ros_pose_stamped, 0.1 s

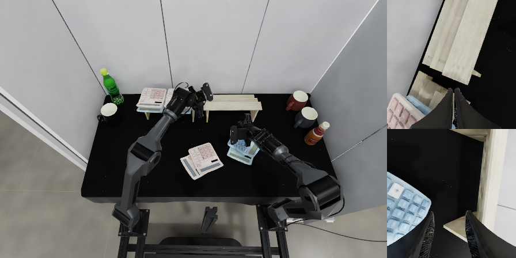R 367 -189 135, 68 16 -71, 72 4 70, 33. L 474 -7 180, 46 -34 -82, -88 -31 -36, 0. Camera -128 41 985, 50 -1 -87, -3 -100 -1
right_pose: {position: {x: 0.3672, y: -0.1892, z: 0.1347}, orientation: {x: 0.621, y: 0.687, z: 0.311, w: 0.216}}
right_gripper: {position: 0.0332}
left_pose: {position: {x: 0.4736, y: -0.0072, z: 0.1796}, orientation: {x: -0.751, y: 0.589, z: -0.300, w: 0.007}}
left_gripper: {position: 0.0000}

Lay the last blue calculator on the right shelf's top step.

right_pose: {position: {x: 0.3549, y: -0.2154, z: 0.1462}, orientation: {x: 0.587, y: 0.687, z: 0.336, w: 0.266}}
right_gripper: {position: 0.0340}
left_pose: {position: {x: 0.4897, y: -0.0264, z: 0.1651}, orientation: {x: -0.763, y: 0.562, z: -0.318, w: -0.024}}
